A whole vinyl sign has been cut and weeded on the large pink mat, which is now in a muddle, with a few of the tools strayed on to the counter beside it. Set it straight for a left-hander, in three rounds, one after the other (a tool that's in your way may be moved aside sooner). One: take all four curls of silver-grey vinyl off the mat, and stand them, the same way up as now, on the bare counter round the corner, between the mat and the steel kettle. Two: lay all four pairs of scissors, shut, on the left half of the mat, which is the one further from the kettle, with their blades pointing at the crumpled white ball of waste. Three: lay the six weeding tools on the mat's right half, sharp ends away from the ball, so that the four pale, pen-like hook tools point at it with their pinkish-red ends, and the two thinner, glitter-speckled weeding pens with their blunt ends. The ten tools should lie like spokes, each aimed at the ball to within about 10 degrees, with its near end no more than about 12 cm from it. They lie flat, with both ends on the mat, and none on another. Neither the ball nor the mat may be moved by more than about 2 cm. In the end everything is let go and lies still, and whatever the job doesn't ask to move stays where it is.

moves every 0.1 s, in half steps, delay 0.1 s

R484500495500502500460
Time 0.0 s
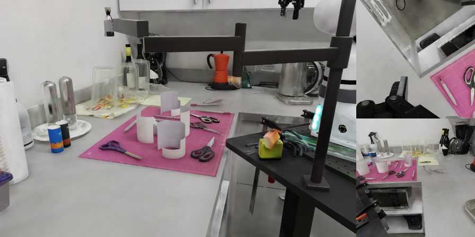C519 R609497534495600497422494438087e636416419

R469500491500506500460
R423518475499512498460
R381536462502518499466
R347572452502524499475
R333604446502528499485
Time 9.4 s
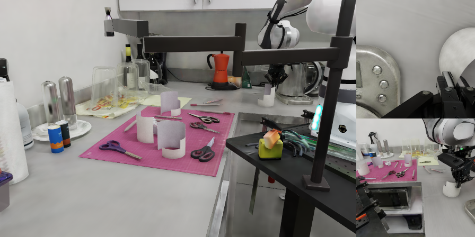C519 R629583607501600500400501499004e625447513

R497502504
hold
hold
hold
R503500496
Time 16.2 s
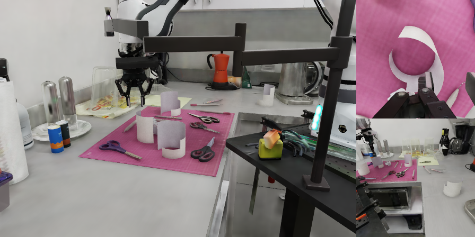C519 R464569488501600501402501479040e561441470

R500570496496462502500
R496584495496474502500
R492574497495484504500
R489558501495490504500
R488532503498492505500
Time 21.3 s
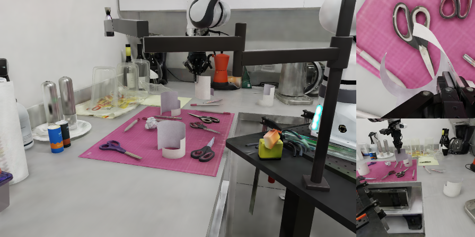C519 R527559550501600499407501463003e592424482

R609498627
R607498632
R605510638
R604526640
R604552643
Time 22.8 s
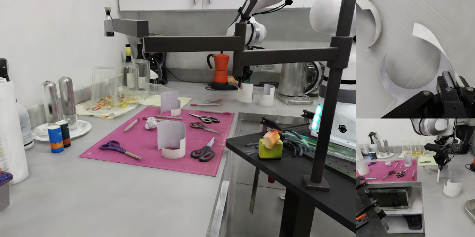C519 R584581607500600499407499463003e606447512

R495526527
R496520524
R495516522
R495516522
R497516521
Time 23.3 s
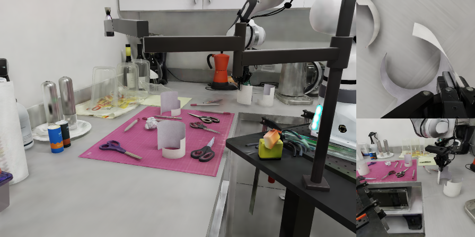C519 R584582607500600499407499463003e606450514

R497516521
R497516517
R500512513
R500506509
R503500505
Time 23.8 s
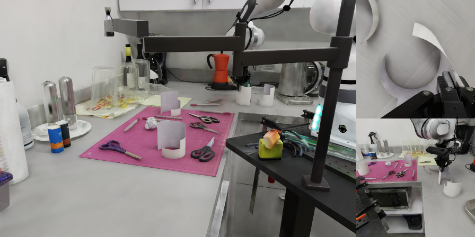C519 R583584610500600500408500462003e605452515

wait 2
R501498497
R500498496
R500498496
R500498496
R500498496
R500498496
R500498496
R500498496500500500529
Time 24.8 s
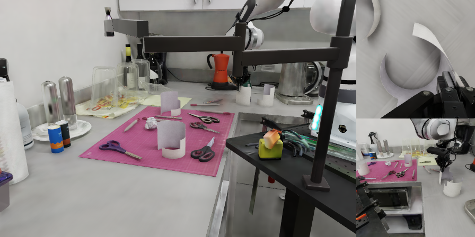C519 R583584611500600500408500462003e605452515

R502496495500500500529
R503486496500500500527
R503474496500500500518
R497442495498500501509
R493414490497502499500
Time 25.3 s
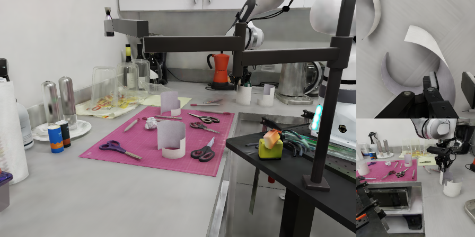C519 R583582611500600501407500462032e605451514

R461398475497510499500
R430394461497520499500
R390422438499532498508
R363452425499542498508
R350480417498548496505
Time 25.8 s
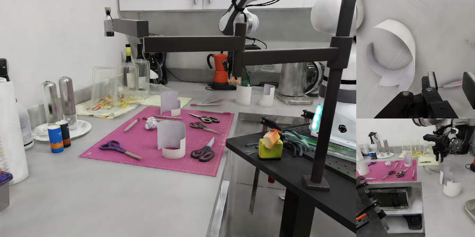C519 R568566606499600501404499473040e600443508

R349494418498550496500
R354498425498552496500
R357498430499552498500
R357498432499552498500
R356498437499552498500
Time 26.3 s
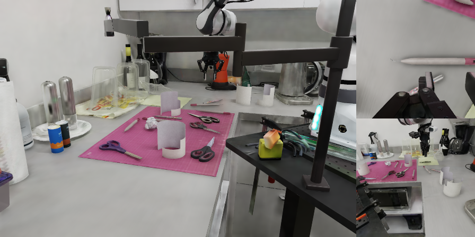C519 R536566591499600500400499502040e587442500

R351498442498552496500
R347500446498552496500
R342506450498552496500
R341512453501552497500
R346516458501552497500
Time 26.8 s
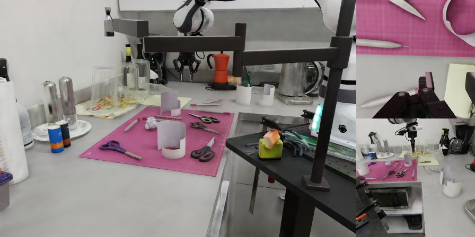C519 R506564576499600500405499531040e575445494

R352520461500550496500
R384528477500540496500
R413538491501532497500
R453534508499522498500
R479526517499514498500
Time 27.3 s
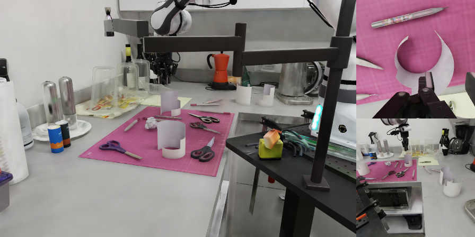C519 R484567567499600500414499551040e564452491

R494516521499510498500
R498508519499508498500
R497506513499508498500
R496506511499508498500
R497508508
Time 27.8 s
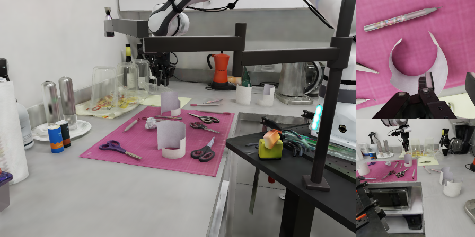C519 R484568569500600500415500553040e563456492

R499508507
R500506504
hold
hold
hold
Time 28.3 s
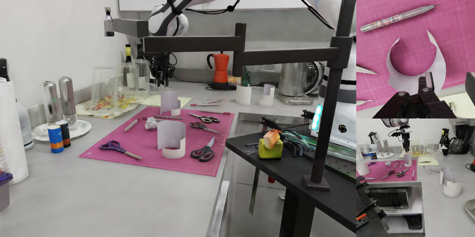C519 R483569570500600500416500555040e562457493

hold
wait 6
R504498500
R503506505500496500500
R502512508
R502534508
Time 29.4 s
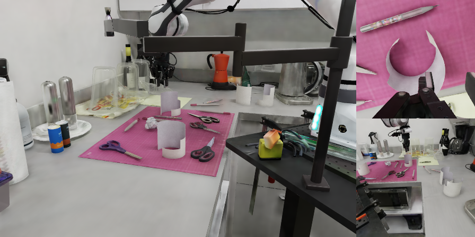C519 R483569570500600500416500555040e562458493

R499556507
R496576506
R491584509503494501500
R488572512504494503500
R485556514504494503500
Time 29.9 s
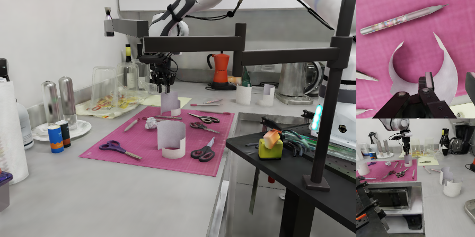C519 R485579569502600498416502555040e561462494

R486532516504494503500
R486516516504494505500
R486508516504494505500
R487506515504494505500
R488508512504494503500
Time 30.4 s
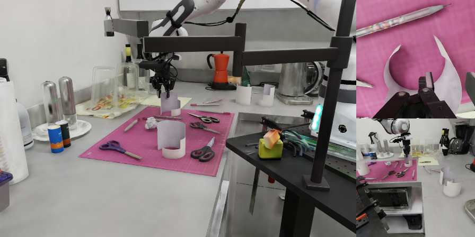C519 R484582569502600498416502555040e560465495

R490508512504494503500
R492510511
R495508507
R496506506
hold
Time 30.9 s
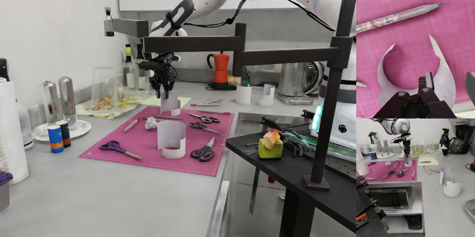C519 R483584570501600500415501552040e560467495

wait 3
R504498498
R504498498
R504498498
R504498498
R504498498
R504498498
R503498496
R503498496
R503498496
R503498496500500500460
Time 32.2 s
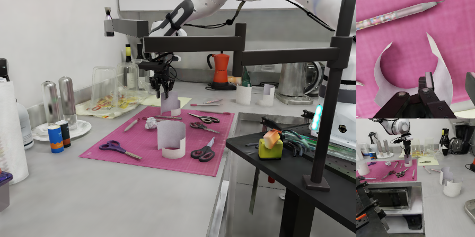C519 R483584571500600500415500552040e560467496

R503500496500500500460
R503500496500500500463
R503500496500500500473
R501498497500500500483
R501498497500500500493
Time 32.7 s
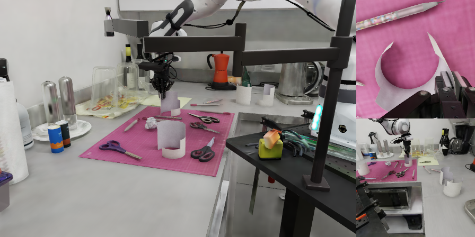C519 R483584571501600500415500552003e560467495

R501486497
R501476497
R510450502
R521428506
R562424517
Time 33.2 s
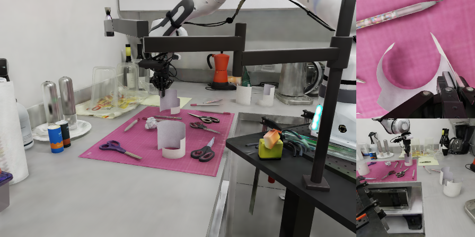C519 R483579572500600501415499552003e562463495

R597430526
R636454531
R657474534
R667488532
R665496528
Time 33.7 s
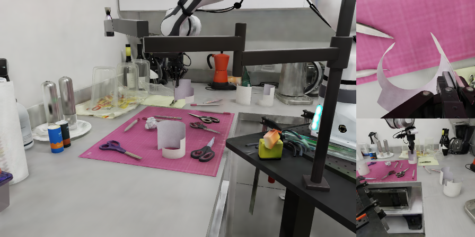C519 R507571581502600501415501553003e570452496

R663496518
R658494514
R656490508498500505497
R654490505498500505497
R654488500499500507497
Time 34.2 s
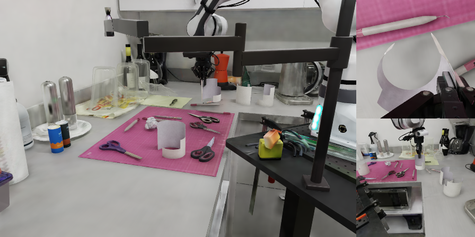C519 R540572587503600500415503552003e582442498

R655490498499500507497
R655490493499500507497
R654490491499500507497
R652498488501500506497
R651506486501498506497
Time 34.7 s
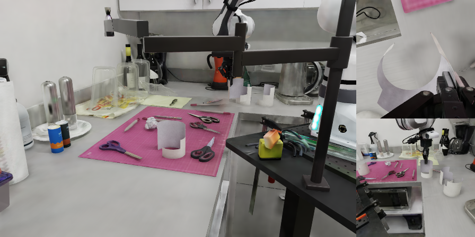C519 R573572587503600499415503553003e594435498

R643522483
R639534483
R605542487
R576544492
R534540501
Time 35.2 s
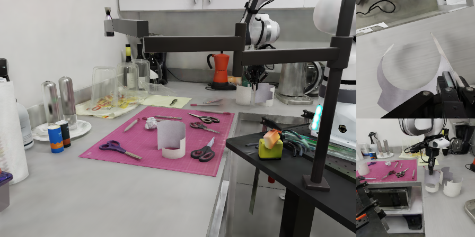C519 R600578583502600498415502552003e603433499

R504538509
R489532514
R484526517
R485520519
R487514520
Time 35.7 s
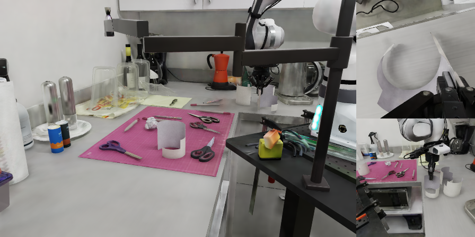C519 R602582581502600498414502552003e604434501

R488512521
R488510521
R488510521
R492510520
R495508518
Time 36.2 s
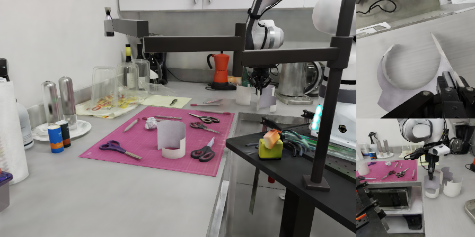C519 R601583582500600499414501552003e604435502

R499504512
R499502507
hold
hold
hold
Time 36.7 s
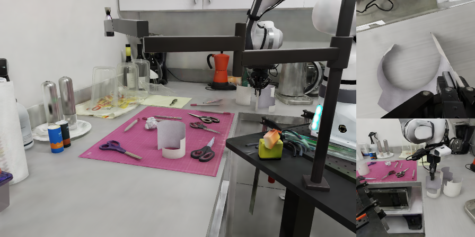C519 R601584584500600500414500552003e604436503

R500498496
R501498497
R501498497
R501498497
R501498497
R501498497
R501498497
R501496497500500500529
R500496496500500500529
R500486496500500500527
R501476497500500500517
